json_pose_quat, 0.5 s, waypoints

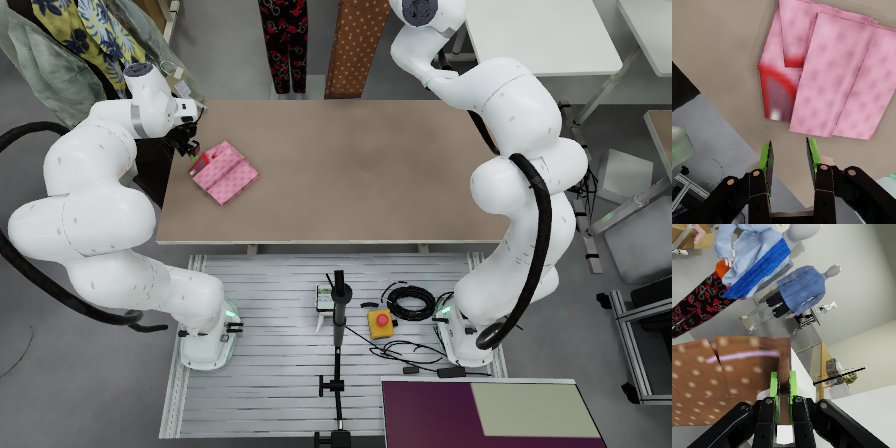R 761 -117 574, 97 13 -22, 25 -49 84, 12. L 471 479 119, 1 0 -100, -46 -89 0, 39. Camera -258 16 1129, 43 -1 -90, -1 -100 1
{"right": {"position": [0.761, -0.117, 0.574], "rotation": [0.272, 0.652, 0.427, 0.564], "gripper": 0.012}, "left": {"position": [0.471, 0.479, 0.119], "rotation": [0.001, 0.972, -0.235, 0.003], "gripper": 0.039}}

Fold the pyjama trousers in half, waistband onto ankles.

{"right": {"gripper": 0.000}, "left": {"rotation": [0.001, 0.972, -0.235, 0.002]}}
